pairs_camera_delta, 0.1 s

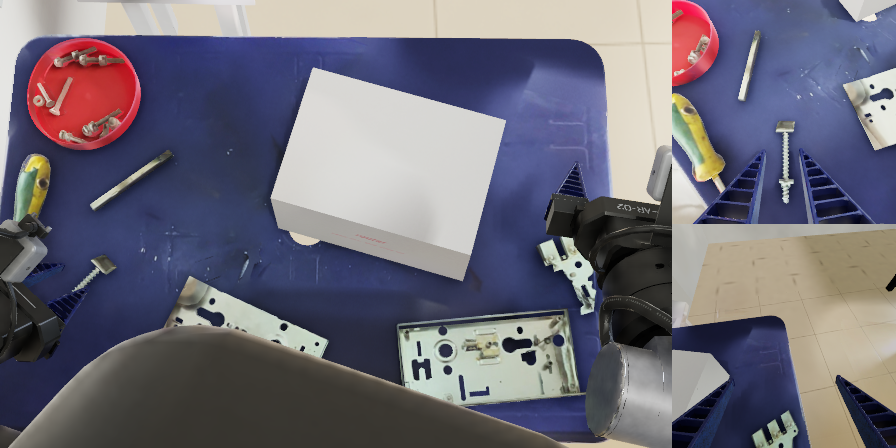R 282 -45 796, 13 -66 74, 99 15 -4, 103. L -280 58 879, 43 -28 86, 74 65 -15, 35. Camera 906, 0 -23 -97

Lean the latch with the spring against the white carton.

L: position x=-3 y=+4 z=+4 rotation rx=-1.3 ry=-0.5 rz=+1.5 grip=-1
